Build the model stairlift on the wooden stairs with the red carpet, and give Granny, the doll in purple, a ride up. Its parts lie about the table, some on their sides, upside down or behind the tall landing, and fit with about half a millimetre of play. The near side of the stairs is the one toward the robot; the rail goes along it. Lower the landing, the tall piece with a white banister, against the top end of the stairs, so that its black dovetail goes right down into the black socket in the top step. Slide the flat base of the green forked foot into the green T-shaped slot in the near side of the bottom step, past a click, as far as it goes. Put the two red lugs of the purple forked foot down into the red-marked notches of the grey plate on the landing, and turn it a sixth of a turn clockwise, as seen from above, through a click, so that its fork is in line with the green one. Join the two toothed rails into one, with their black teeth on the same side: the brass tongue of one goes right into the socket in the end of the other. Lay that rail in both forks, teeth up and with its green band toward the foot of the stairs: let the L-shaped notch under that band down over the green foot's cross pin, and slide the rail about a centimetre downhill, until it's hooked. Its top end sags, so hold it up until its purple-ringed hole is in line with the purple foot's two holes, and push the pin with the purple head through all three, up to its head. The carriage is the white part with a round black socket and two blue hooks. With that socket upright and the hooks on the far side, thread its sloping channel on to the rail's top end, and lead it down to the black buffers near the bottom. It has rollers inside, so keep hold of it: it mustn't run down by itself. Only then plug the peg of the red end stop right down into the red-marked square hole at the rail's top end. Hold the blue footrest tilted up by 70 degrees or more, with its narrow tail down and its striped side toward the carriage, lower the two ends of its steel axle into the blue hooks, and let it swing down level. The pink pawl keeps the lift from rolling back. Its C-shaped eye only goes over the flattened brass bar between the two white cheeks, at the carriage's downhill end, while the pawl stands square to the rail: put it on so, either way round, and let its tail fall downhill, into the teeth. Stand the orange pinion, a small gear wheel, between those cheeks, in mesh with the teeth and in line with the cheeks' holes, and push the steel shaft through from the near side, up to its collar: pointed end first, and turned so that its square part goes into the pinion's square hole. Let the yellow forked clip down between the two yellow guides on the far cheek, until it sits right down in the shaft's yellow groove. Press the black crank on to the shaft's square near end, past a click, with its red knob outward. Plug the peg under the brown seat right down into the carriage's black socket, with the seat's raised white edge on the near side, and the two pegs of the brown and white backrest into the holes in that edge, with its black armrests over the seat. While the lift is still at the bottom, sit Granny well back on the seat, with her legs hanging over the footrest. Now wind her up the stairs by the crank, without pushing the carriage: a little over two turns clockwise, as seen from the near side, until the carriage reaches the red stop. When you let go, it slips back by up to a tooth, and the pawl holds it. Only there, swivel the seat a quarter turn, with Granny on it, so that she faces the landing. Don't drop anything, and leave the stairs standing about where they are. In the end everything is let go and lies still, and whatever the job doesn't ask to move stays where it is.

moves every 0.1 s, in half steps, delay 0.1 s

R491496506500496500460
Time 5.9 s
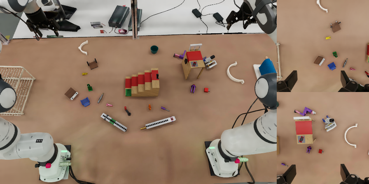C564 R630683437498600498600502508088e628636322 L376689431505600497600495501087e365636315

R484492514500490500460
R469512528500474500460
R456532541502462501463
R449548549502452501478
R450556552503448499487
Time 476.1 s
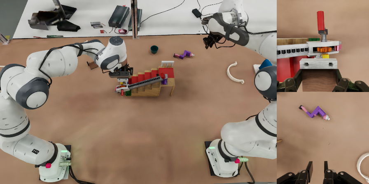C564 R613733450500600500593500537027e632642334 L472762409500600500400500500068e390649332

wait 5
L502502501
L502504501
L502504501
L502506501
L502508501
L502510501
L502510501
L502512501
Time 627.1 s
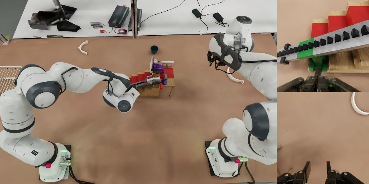C564 R615733412500600500593500462036e610634296 L479793390501582557600499500000e398655336

L487454445
L483448443
L480446444
L479458457
L478470470
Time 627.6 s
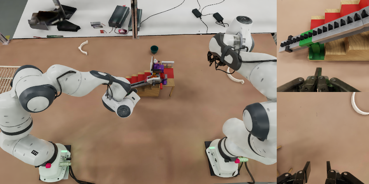C564 R615733412500600500593500462036e610634296 L480787382502582558600498498000e397651331

L480484483
L481492489
L484494488
L486494489
L486492492
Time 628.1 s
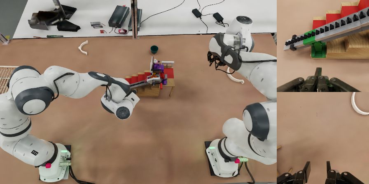C564 R615733412500600500593500462036e610634296 L479785380502582558600498499000e396649328

L491492495
L495492497
L498496499
hold
hold
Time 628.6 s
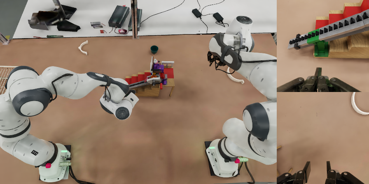C564 R615733412500600500593500462036e610634296 L478784379501582558600499501000e396647327

hold
hold
hold
hold
L502504501
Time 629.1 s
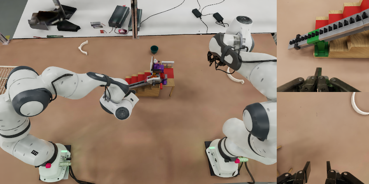C564 R615733412500600500593500462036e610634296 L478784379501582558600499500000e396647327

hold
L502504501
L502504501
L502504501
L503504499
L503504499
L504504498
L504504498
L505490489498500499540
L503476480498500499540
L502462473500500500540
L498450473503500499540
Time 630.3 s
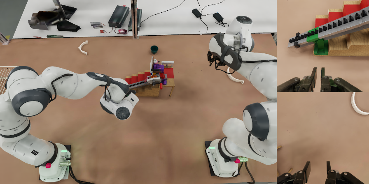C564 R615733412500600500593500462036e610634296 L478784377500583556600499500019e395647326

L493438473504500500540
L486432473506500501540
L480444483506500501537
L478458494508500502524
L477472500506500501512
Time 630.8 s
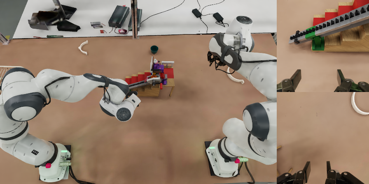C564 R615733412500600500593500462036e610634296 L481777372501583555600499500080e394644322

L480482502
L482484503
L485484502
L487484502
L493486500
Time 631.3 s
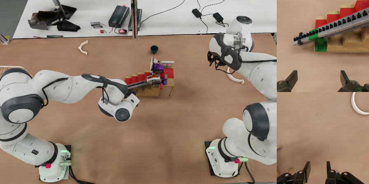C564 R615733412500600500593500462036e610634296 L478776372500583556600499500087e393642320

L497490498
L501494498
hold
L504504498
L504506498
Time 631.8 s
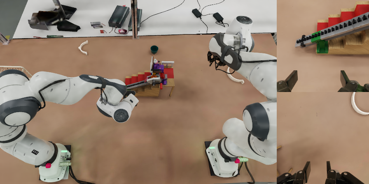C564 R615733412500600500593500462036e610634296 L477773372500582558600500500087e391641317

L503506499
L503506499
L503504502
L502504501
L502504501
L502504501
L502504501
L502504501
L502504501
L502504501
L503504499
L503504499
L503504499
L503504499
L503504499
L504504500
L504502500
L504500500
